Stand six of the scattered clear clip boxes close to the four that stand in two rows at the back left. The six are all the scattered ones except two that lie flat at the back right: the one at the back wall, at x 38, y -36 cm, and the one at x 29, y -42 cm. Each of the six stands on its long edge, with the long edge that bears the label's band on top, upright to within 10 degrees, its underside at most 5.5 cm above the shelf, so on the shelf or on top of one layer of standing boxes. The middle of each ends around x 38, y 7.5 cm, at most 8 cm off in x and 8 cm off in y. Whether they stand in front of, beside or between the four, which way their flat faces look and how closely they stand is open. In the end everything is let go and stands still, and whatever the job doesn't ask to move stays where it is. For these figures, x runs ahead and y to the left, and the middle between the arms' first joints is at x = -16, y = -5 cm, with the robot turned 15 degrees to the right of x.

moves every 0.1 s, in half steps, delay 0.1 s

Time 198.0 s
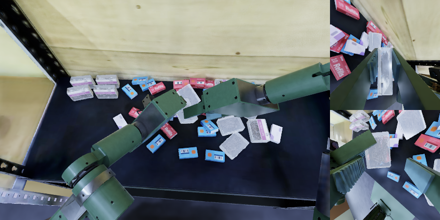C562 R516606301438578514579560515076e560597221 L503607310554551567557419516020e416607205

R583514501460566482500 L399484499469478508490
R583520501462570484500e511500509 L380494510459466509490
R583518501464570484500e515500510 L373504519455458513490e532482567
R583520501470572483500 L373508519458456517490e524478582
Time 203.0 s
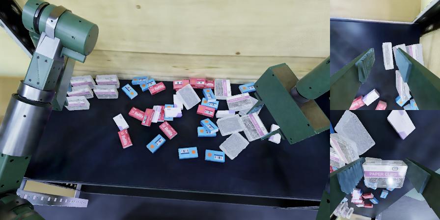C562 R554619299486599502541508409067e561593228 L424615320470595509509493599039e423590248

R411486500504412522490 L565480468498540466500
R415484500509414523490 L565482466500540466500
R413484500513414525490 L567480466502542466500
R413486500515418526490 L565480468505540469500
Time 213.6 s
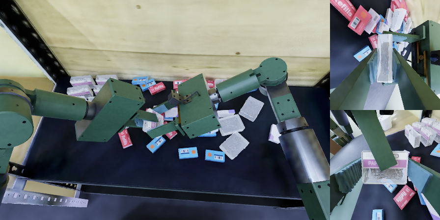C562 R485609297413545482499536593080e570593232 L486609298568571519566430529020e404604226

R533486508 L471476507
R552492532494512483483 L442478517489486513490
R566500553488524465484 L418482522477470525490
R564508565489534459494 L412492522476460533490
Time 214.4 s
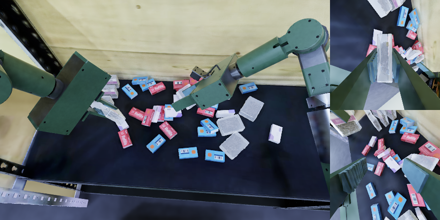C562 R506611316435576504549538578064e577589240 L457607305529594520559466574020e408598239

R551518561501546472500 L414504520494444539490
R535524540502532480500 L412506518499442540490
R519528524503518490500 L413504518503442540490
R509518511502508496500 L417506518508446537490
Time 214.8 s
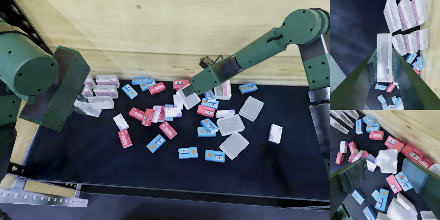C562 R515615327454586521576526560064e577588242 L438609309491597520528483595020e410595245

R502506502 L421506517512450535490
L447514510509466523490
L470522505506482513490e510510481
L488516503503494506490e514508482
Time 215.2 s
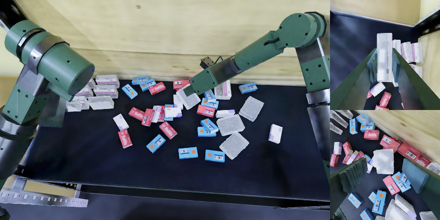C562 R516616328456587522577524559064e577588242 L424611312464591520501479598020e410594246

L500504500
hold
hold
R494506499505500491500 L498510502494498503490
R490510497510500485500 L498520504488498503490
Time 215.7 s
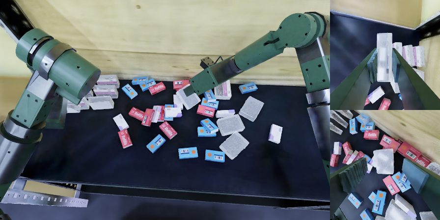C562 R516617328458588524578521559064e576589241 L423613312462591517499481598020e412595245

R482520500518500478500 L499536506479496506490
R476530501523500469500 L497548508473494507490e537482520
R476534503514498480500 L499542506480496504490e531490507
R483532508505498493500 L502534502490498501490
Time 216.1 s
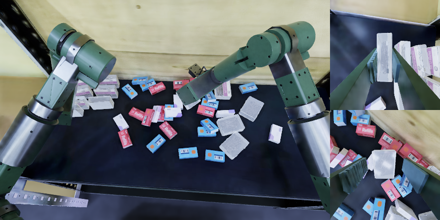C562 R511621328472590534580502561064e574590239 L423621313458591503496495600020e415593247

R493528511 L500526500
R493526509 L500522500498500500490
R494514505500500500460 L500512500498498502514
R500502500500500500460 L500502500500500500513
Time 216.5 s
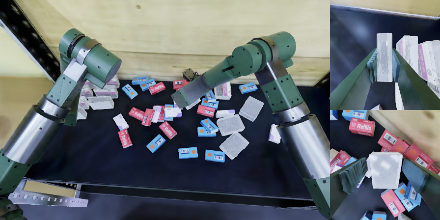C562 R509627330473590535580500561048e572590239 L423627314457590499495499600025e417592247

R500500500500500500460 L500500500500500500508
R500500500500500500460
R500500500500500500460
hold
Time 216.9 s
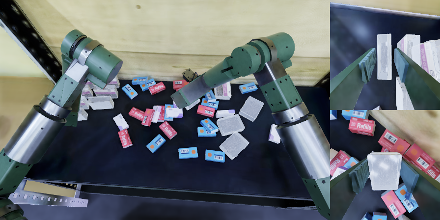C562 R509627330473590535580500561048e572590239 L423627314457590499495499600033e417592247

R502492498 L500480500504502500500
R502482498502500502490 L500458500510502497500
R504466496506500503490 L533446492516518484506
R505456493506500503490 L568444482519532474506e521518459
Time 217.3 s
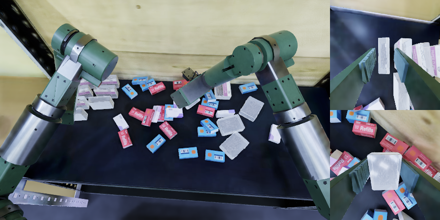C562 R509623330472589537579499561048e572590238 L425619314462592509501491600037e418594245

R502452480493504511490 L597460471520544467500e526526443
R498452468480506518490 L615474467522552465500
R494466462470506522490 L619480464525554469500
R489480461462506522490 L620478462529554469500
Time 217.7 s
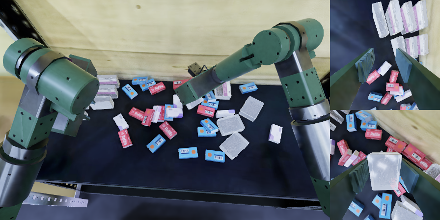C562 R510615323463589527581516557048e572589239 L449611307493594533532471590039e418599233

R487486461460506521490 L620478462533552472500
R487484461460506519490 L618480462538550478500
R489484461460504519490 L618478462542550481500
R490484463462504518490 L616478462546548481500
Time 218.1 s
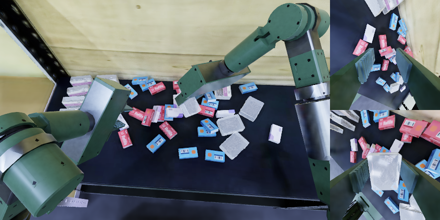C562 R508613316452588504579541546048e569586242 L472606301523582552552444565039e413604221

R491486471469504514490 L613478465547542485500
R491488475473504511490 L605482464547536489500e476516416
R494492483481502508490 L578486475537526492500e500512415
R497494488489500505490 L550494480523514493500
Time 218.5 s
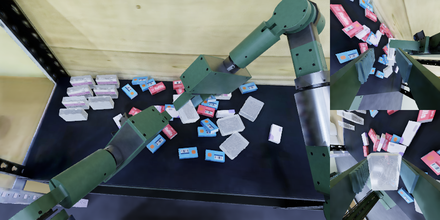C562 R506610309444582487575557533048e567584245 L495601294549557566559423524039e404608208

R499496494 L525498489510506497500
L506500497e507500487
Le507500489
hold
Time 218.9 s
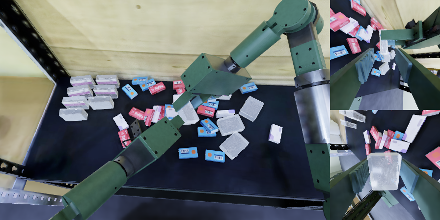C562 R506610308443580484574559531048e567583245 L500600292553551568558420516039e405609202

hold
hold
L508510513
L517520524
L528528535e533498492
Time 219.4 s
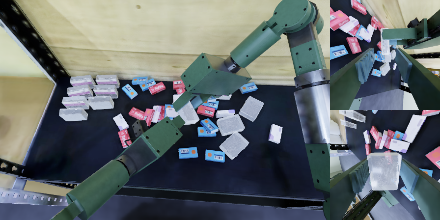C562 R506610308443580484574560530048e567583245 L501602293553552567558420516039e406609202

L533534543e543496489
L528530535
L524526530
L512512517502502500460
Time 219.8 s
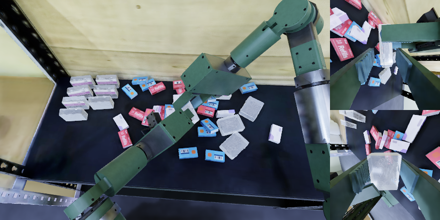C562 R506610308443580484574560530048e567583245 L507609302553552567558420516039e412608202

L503502506502502500460e507500493
L500500500500500500477e509500489
L502500500500500500480
L500500500500500500480
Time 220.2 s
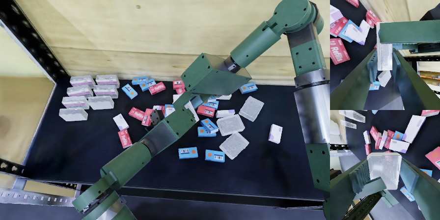C562 R506610308443580484574559530048e567583245 L508609302554551567558420515021e413608203

L500500500500500500480
R500500500500500500514
R500500500500500500514
R514482502500502498510
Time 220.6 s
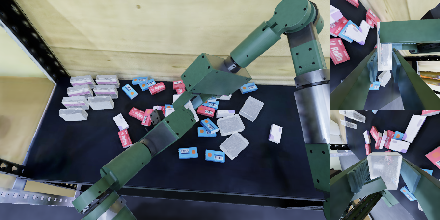C562 R506610308442580484574560530057e567583245 L508609302554551567558420515020e413608203

R529466507500504498500
R551482484494530485500 L481486494e502500486
R566506460488558469500 L464472488498498500490e498502480
R568522446490568467500e522556429 L433480496476482505490
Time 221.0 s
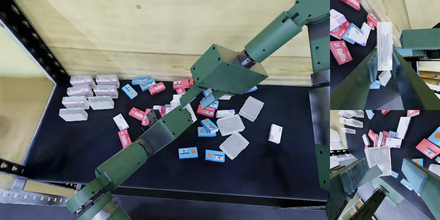C562 R513605306447584490583554515062e569586243 L505607302553551567558420515020e414607202

R568532440494574468500e523558419 L404488507457468509490
R569536436499578474500 L400494520451458510490
R567534436501580478500 L404502525449450512490
R564536440504576483500 L404506523454446517490e555466596
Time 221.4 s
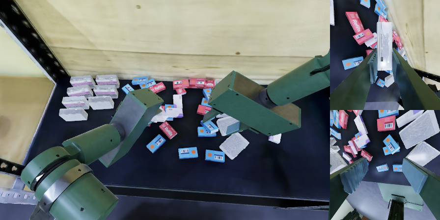C562 R530612292470594515583534455062e571598222 L482607304528578556552439559020e427603210

R560534443509572487500 L402504525458444519490e531466609
R543536457507550493500 L399502530465440524490
R523538473504528498500 L400502528469438526490
R511522487502514498500 L406502525477442529490e508464584
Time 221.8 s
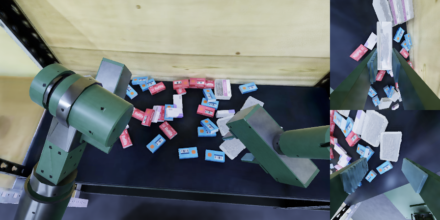C562 R539619284484594529561533428062e570605204 L461609310492593536525467591020e436596227

R504506496 L410502524481442530490e491466584
L436512517488460521490
L461520515496478515490
L483516506499490506490
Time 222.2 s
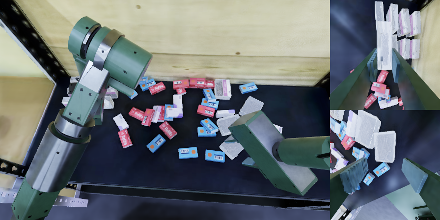C562 R540620282485594529560532427062e570605201 L448611313469593521501478598020e437590238

L496504500
hold
Le493500507
R498506504491498493500 L500510502492498503490
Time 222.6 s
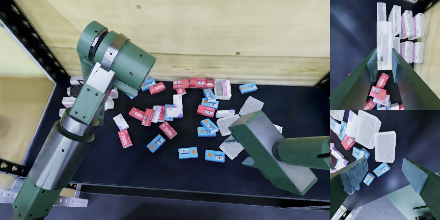C562 R540620282485594529560532427062e570605202 L447612314467592520499479598020e437590239

R497512508483498488500 L498520504487496506490
R496518517473500477500 L501534506479496510490
R495526523464500470500 L501546508471494513490
R496530519475498479500 L501542506479494508490
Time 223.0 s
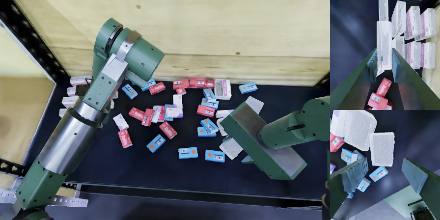C562 R540624285498599513563511423062e568602212 L446619314460591507497491600020e438587243

R499536510489498489500 L500532504490498503490
R500536504 L500526502e480500514
R500530502e490504483 L500522500498498502490e476502515
R500518500500500500460e490502485 L496512500498498502514
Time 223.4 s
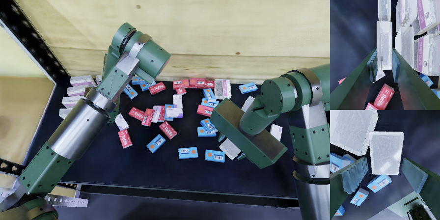C562 R540632287506600505564500423062e565600218 L446626315458591499495499600020e437585248

R500504498500500502460 L498502500498500500513
R500500498500500502460 L500500500500500500508
R500500500498500500460
R500500500498500500460
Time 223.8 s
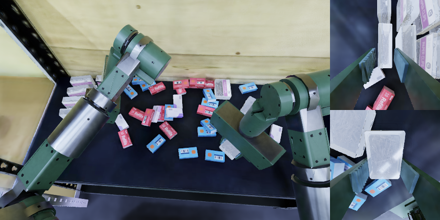C562 R540632287505600504564500423048e564600217 L446626315458591498495500600033e436585248

hold
R498482500504500500490 L500480500504502498500
R498464498506500501490 L500460500507502495500
R491442507503518512490 L531450490518516486506
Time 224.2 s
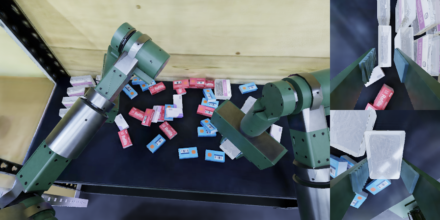C562 R539630287505600506564502423048e564599217 L447624315459591501496497600033e436586247

R480426516503534522490 L560444481526530479506
R467444528493552531490 L585462466528544477500e474542449
R459470533482568534490 L598476461531552476500e462546446
R456478535474570533490 L602484456534552480500
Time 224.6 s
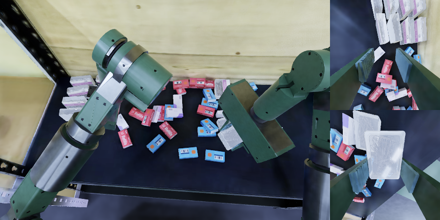C562 R534618292486599503529507405048e554594223 L463613310480593531523473594039e432593238

R458478535472568533490 L604482458536550484500
R458476535467568532490 L602482460541550487500
R458478535463566528490e479460547 L600482458543548491500
R456478535459562527490e494462551 L604480458546546495500
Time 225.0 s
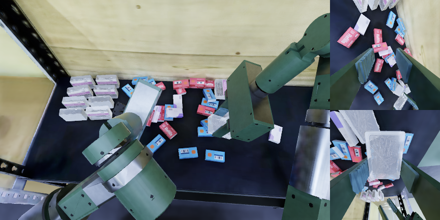C562 R524614299462592493477483404048e544584231 L486608301507579561550444566039e424601225

R460476535455562525490 L600480458548542497500e473528427
R464478534454556521490 L594480461550538500500e505530369
R461478533454550519490 L592484457549532502500
R474482523467534514490e516484530 L569490468534522502500
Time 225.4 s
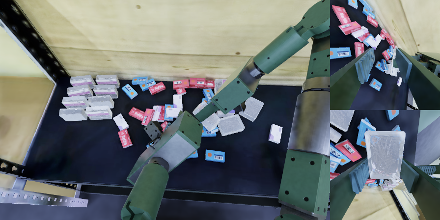C562 R518611305444582485448451430048e542577239 L504603295526555580563428529039e419606211

R483486514479520508490e526500519 L544494477522514501500e505504437
R493494505488508503490 L519496490512506501500e506502461
L504502496
hold
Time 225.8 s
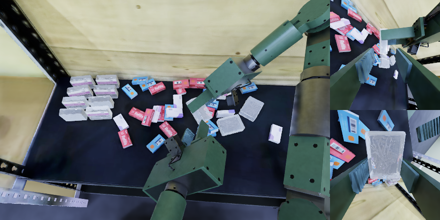C562 R514609308438576482442439446048e544575243 L513602290533543584566425512039e420607199

hold
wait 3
L504506516
L510514531
L513522547e531492486
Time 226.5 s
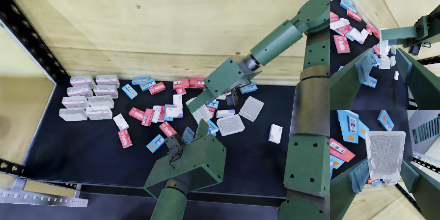C562 R514608308438576482442439446048e545575243 L513603292533542584566426512039e421607200

Re522514499 L517526556498500498500e539492485
Re528518499 L515526545
R504502502 L513518539
L506508521500500500460
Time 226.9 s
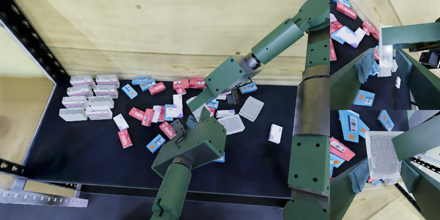C562 R515608308438576482442440446048e547577244 L516609304533543584565425513039e426605200

L501500506500500500460e509498493
L500500500500500500477e507498489
L500502500500500500480
L500500500500500500480
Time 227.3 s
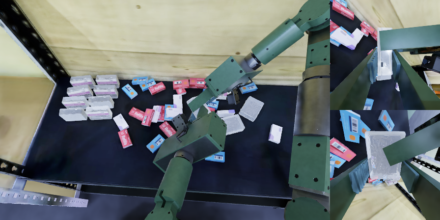C562 R515608308438576482442440445048e548577244 L517608305533543584565425512020e427605201

L500500500500500500480
R500500500500500500514
R500500500500500500514
R515484504502500500510e527508507
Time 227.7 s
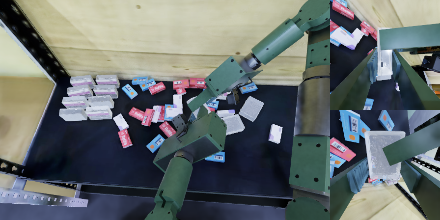C562 R515608308437576482442439445062e549578244 L517608305533543584565425513020e427605200

R531468508504498500500e540508514
R553486502533478488500 L489488489e503500475
R570508494558460477500 L475476479e500500462
R571528486563450469500 L433478478483488496490
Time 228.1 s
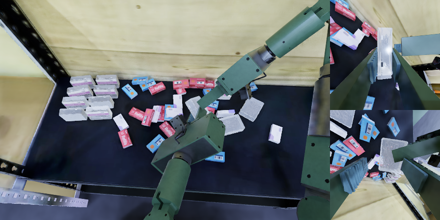C562 R523604309444582489447454429062e556581243 L515607303533543584565425513020e427605198

R567536484563448467500e572562447 L397486482467480496490
R564536483558444461500e584558446 L380502492457470497490
R570538482555440455500 L369506501451464496490
R567534484547444454500 L367510503454460499490e532488547
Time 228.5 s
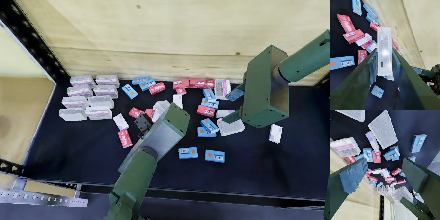C562 R537611306468594512478505402062e570593233 L492605301520563575559431542020e432603193

R564538483543446453500 L367508503458456501490e522490572
R543536489528462467500 L366506505460454505490
R527536491516478478500 L366506505462452506490
R514522496507490489500 L368502507467450510490e500486591
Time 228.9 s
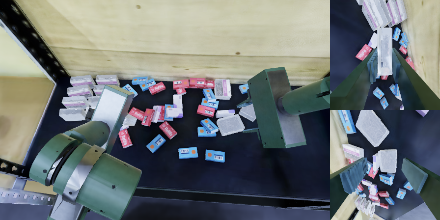C562 R548618304488594531517532407062e585600223 L463608301496584554539452579020e439600205

R506508497 L366504507469450514490e474492604
L370502511476452517490
L378504506478452519490
L418514503485468514490e473498543
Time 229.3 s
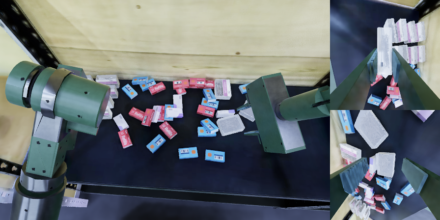C562 R548620303490594532521533408062e587600221 L432610302469592525506476597020e437597222

L454522503495484507490e468506520
L480514500498494502490
L496504500
hold
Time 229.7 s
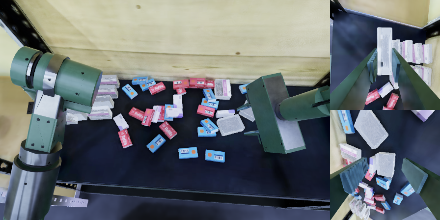C562 R548620303490594532521533408062e588600221 L426612303464591520499478598020e434597226

hold
hold
R498500496502486496515 L500502500498500502490
R497500494503472492515 L500504500496500502490
R497498488508446483505 L500508502494498501490
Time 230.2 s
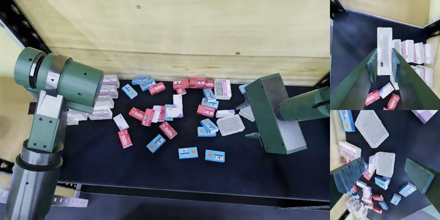C562 R548620302490594532531533411077e591600221 L426613303463591519499479598020e434597227

R496498484511424477500 L498510504490498503490
R496498482513416474500 L498514504488498503490e493494525
R496498482515412472500 L498516504486498504490e493494525
R496498480515412470500 L499518506487496506490
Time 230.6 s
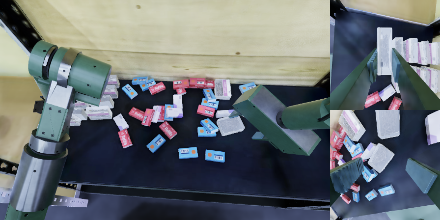C562 R546620299487593534583529452077e603597223 L426616303461592511498488599020e434596230

R496498480515414470500e552482512 L501520506487496506490
R496502484514414468500e548480513 L498522504489498505490
R494506485514414468500 L498522504490498503490
R496532502505452475500 L500520500494498501490
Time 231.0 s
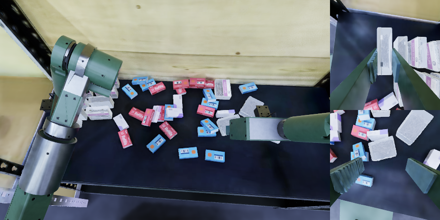C562 R545620295486592536598507519077e613594226 L425621304458591501496497600020e434594234

R498560520498490484500 L500514500
R494550517499498492500 L500514500e486504504
R495532511 L500512500498500502490e485504506
R495522511500500500493 L496512500
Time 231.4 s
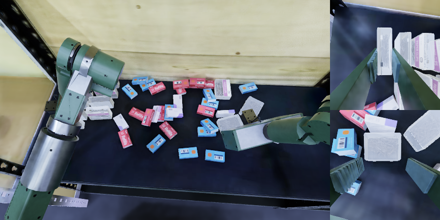C562 R545629298492593535597500524077e614592228 L426623305458591500495497600020e433594234

R495518513498500500493 L498512500498500500490
R496510517 L500510498
R494502519 L500508500
R495500511500500500460 L500504500498500502514
